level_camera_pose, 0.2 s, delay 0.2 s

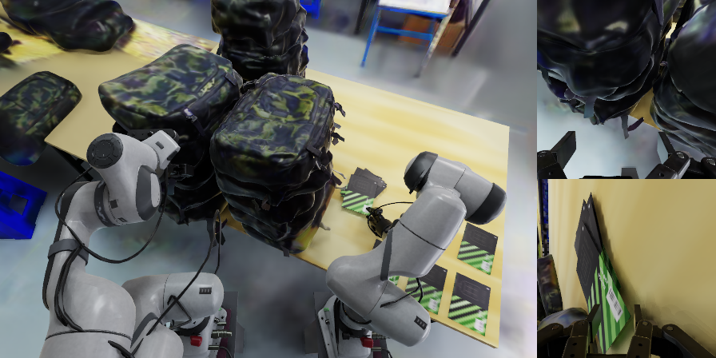R 454 1218 568, -20 57 80, 14 82 -55, 40. L -293 730 473, 3 90 44, 100 -3 -1, 88. Camera 1250, -1 85 53, 100 1 0
R614805392480557580514582445040 L427682368503590544600497499088

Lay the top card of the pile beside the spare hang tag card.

R614805392480558579513582444040
